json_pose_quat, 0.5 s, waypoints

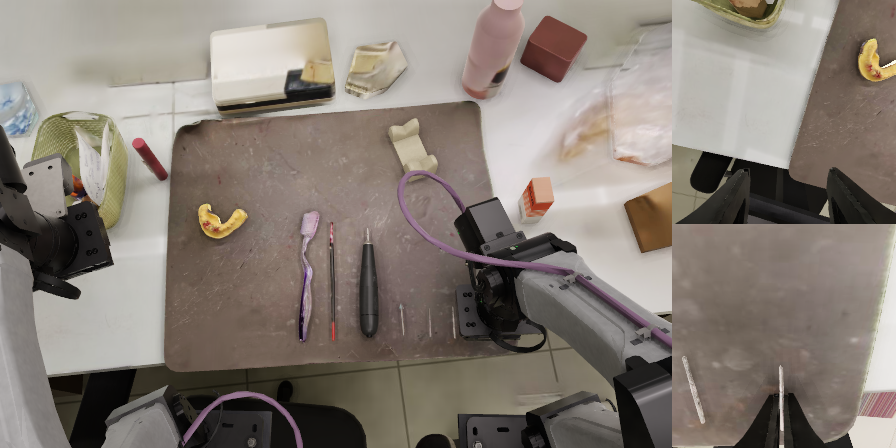R 157 -169 18, -4 -1 -100, 4 -100 1, 2. L 200 319 210, 23 8 -97, 34 -94 0, 40. Camera -3 -5 861, 34 5 -94, 2 -100 -5
{"right": {"position": [0.157, -0.169, 0.018], "rotation": [0.006, 1.000, 0.021, -0.021], "gripper": 0.002}, "left": {"position": [0.200, 0.319, 0.210], "rotation": [0.020, -0.977, -0.172, -0.122], "gripper": 0.040}}

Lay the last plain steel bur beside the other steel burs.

{"right": {"position": [0.163, -0.168, 0.016], "rotation": [0.004, 1.000, 0.010, -0.007], "gripper": 0.017}, "left": {"rotation": [0.019, -0.977, -0.173, -0.122], "gripper": 0.042}}
